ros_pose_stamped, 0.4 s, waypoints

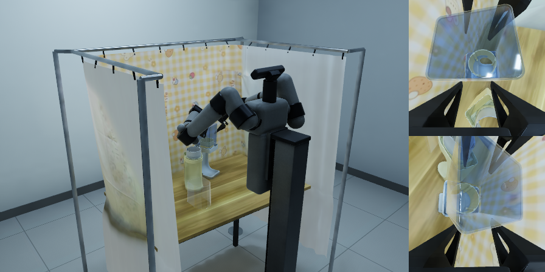R 570 -183 275, 25 63 -74, 80 29 52, 57. L 538 -66 276, 32 -55 -77, -93 -31 -17, 56. Camera -989 1159 981, 73 -60 -34, -64 -77 0
right_pose: {position: {x: 0.5703, y: -0.1831, z: 0.2748}, orientation: {x: -0.476, y: -0.801, z: -0.359, w: 0.057}}
right_gripper: {position: 0.0566}
left_pose: {position: {x: 0.5376, y: -0.0661, z: 0.2759}, orientation: {x: 0.748, y: -0.572, z: 0.313, w: 0.127}}
left_gripper: {position: 0.0562}

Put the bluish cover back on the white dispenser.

right_pose: {position: {x: 0.5679, y: -0.1641, z: 0.2684}, orientation: {x: -0.461, y: -0.805, z: -0.369, w: 0.066}}
right_gripper: {position: 0.0563}
left_pose: {position: {x: 0.5329, y: -0.0819, z: 0.2807}, orientation: {x: 0.734, y: -0.579, z: 0.325, w: 0.142}}
left_gripper: {position: 0.0561}
